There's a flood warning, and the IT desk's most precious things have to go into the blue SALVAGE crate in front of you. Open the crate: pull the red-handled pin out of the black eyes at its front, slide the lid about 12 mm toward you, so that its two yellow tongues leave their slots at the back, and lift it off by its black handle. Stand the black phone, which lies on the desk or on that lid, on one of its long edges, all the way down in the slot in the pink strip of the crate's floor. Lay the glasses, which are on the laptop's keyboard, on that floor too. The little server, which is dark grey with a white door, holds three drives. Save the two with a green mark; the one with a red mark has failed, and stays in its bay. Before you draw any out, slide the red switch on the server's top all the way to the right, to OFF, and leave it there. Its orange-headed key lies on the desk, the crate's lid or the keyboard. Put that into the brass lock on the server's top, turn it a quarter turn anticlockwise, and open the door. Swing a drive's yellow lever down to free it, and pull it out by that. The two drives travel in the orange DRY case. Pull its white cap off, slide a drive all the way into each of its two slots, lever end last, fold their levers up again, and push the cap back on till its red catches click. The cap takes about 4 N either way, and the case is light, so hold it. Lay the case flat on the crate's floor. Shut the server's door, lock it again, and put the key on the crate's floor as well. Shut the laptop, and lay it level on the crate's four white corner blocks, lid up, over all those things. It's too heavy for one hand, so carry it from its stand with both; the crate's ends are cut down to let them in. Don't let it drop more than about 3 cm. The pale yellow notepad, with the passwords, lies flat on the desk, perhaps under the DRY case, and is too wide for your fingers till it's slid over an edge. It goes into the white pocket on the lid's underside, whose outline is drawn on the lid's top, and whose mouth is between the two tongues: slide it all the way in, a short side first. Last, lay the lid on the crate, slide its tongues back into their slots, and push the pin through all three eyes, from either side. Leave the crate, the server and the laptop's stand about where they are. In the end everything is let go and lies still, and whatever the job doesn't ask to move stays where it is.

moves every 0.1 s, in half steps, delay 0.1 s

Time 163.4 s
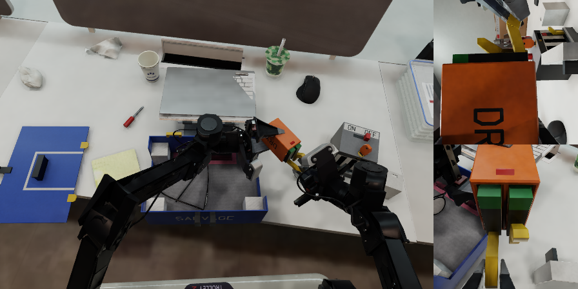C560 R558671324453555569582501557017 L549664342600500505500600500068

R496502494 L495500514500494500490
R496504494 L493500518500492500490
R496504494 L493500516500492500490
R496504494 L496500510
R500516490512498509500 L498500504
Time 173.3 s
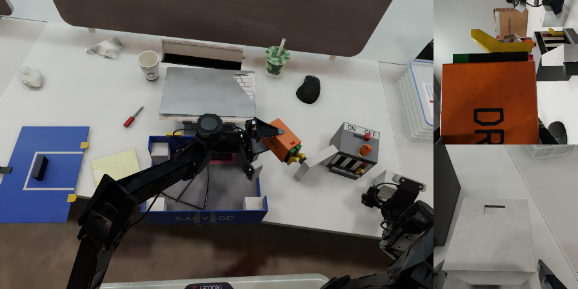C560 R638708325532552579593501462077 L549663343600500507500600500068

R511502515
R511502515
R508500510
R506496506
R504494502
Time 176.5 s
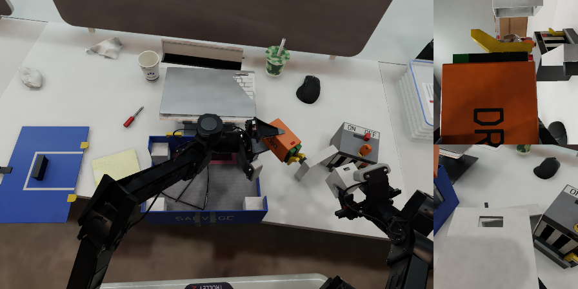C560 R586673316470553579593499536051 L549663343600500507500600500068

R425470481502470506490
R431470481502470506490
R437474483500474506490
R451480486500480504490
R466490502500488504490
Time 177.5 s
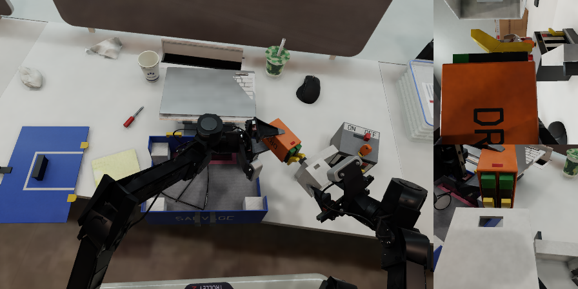C560 R567665315451551571582500557051 L549663343600500507500600500068

R489502516
R491502516
R491502516
R493500512
R498500508
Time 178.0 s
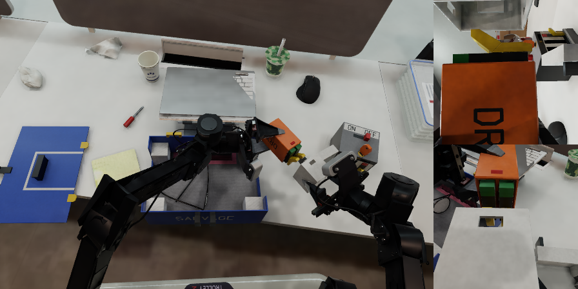C560 R565665318451551571582501557051 L549663343600500507500600500068

R500502504
hold
hold
R491502514500496502490
R485504523498494500490
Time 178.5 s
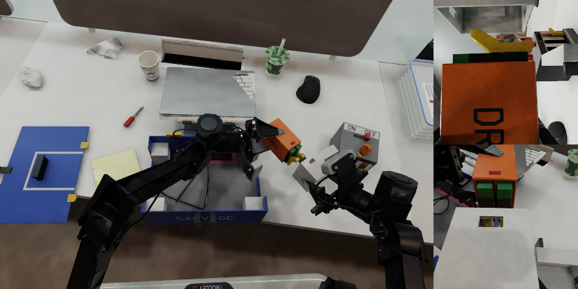C560 R564665319451551571582501557051 L549663343600500507500600500068

R487502517
R491496516
R489494518
R493496516
R495496514
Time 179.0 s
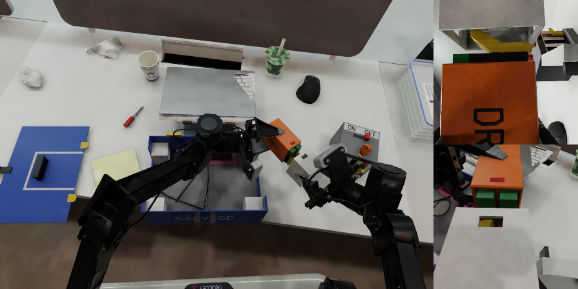C560 R561667322449552568581502559051 L549663343600500507500600500068

R493494514
R493494514
R493494514
R491494514
R493494514
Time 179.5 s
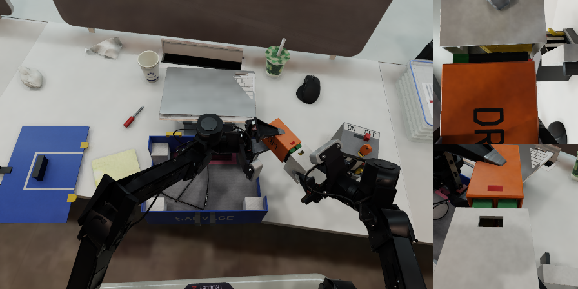C560 R560667325449552568581502559051 L549663343600500507500600500068

R498494510
R500494506
R500494502
R500494502
R500496502
R500496502
R500496502
hold
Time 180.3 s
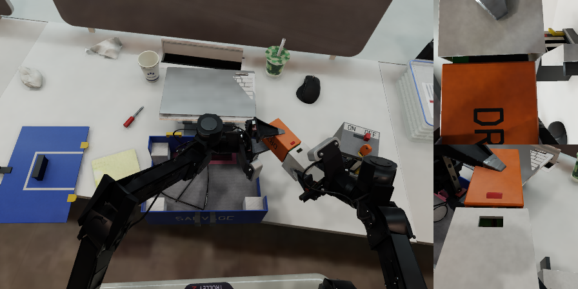C560 R559666326449552569581502559051 L549663343600500507500600500068

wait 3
R500498502
R500496502
R500498504
R498500504
R496500504
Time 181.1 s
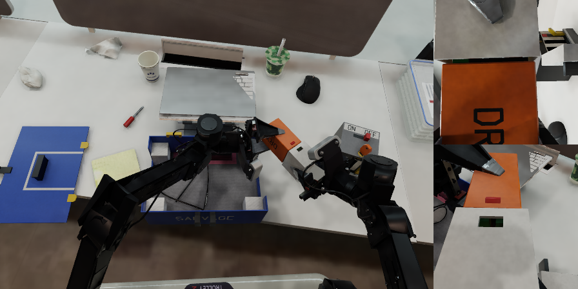C560 R559666327449552569581501559051 L549663343600500507500600500068

R496500506
R496500506
R498500506
R496500510
R491500512
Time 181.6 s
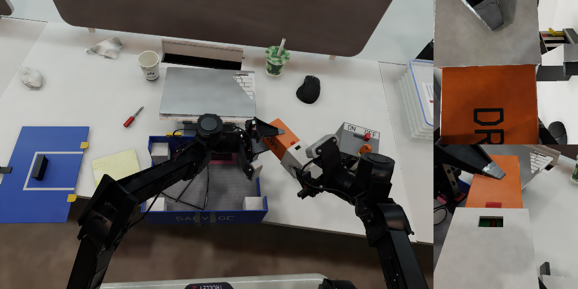C560 R558666328449552569581501559051 L549663343600500507500600500068

R494500510
R496498510
R493498512 L502500496
R494500508 L504500494
R492498510 L504500492
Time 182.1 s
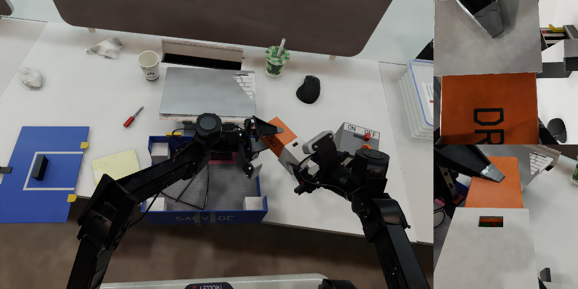C560 R557666330450552569581501558051 L548664344600500508500600500068

R489498512 L504500490
R490496510 L504500490
R494496506 L504498492
R498496504
R498496502
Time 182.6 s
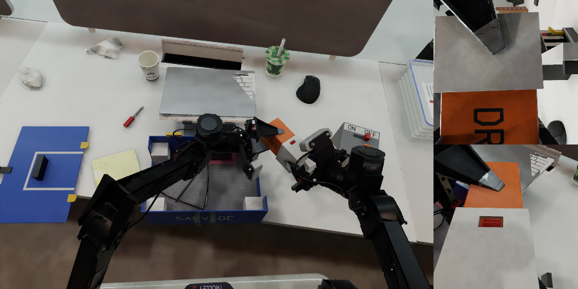C560 R556666332450553569581501558051 L549664343600500507500600500068

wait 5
R498498502502498502514
R498498502502498502510
R498498500502498502518
R502508496496500500510 L493502514
R504510496496500500506 L489502524500490500490
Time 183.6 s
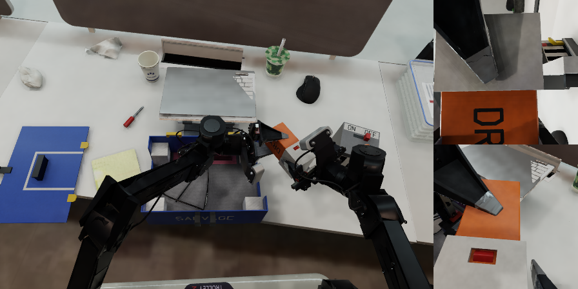C560 R555664333448550569580501560067 L551663340600500502500600500068

R502510496 L491502522500492500490
R500506496 L495500512
R500506498
R500506498
hold
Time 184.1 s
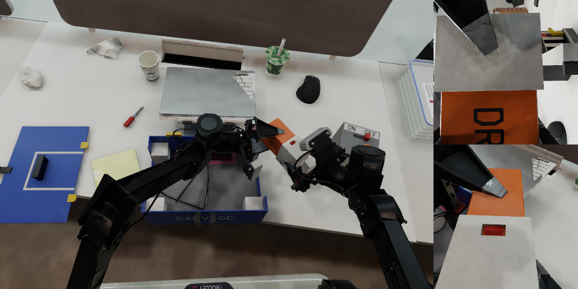C560 R555665332448551569580502560070 L549664343600500506500600500068

R517486479
R532470457
R532464453
R529484477490506496488 L476500493488488495490
R534506502478514491488 L455498486476478493490
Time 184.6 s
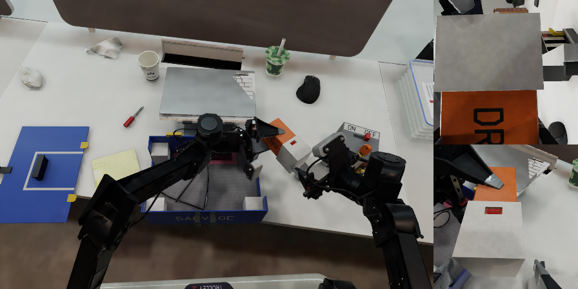C560 R560661326449551569581502559068 L548664343600500507500600499068

R537528530472522489477 L441488483470472489490
R534542546469526487483 L437470485473470485490
R532546555467530486475 L437472485473468485490
R531542557469530487483 L437480485471468485490
R533542558469532487477 L441484487471470485490
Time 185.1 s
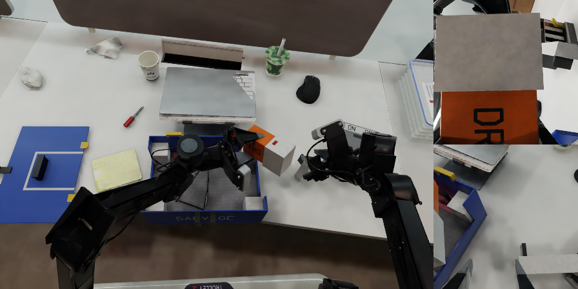C560 R567668335465571562590506543032 L535664339595499530508597477068

R532542555469532487484 L443484487471470485490
R532542553467530486486 L454484490471468485490
R532542553467530486493 L464486490471468485490
R532544551467530484492 L476492493471470487490
R532544549467530484500 L480500497469470487490
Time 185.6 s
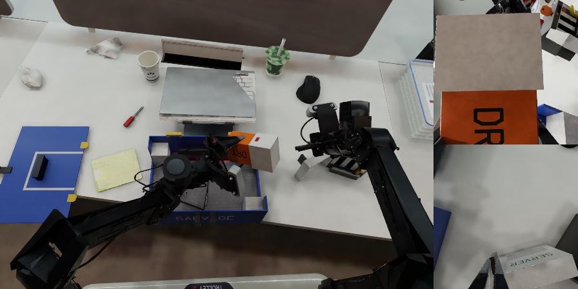C560 R574679349486588546598505521002 L525662335585501552524588460068

R521548527478520489500 L482502497467468486490
R512552505490510496500 L482502497467468486490
R504550498 L484500497469468487490
R504550504 L484502499469468487490
R511530476 L484500497469468487490
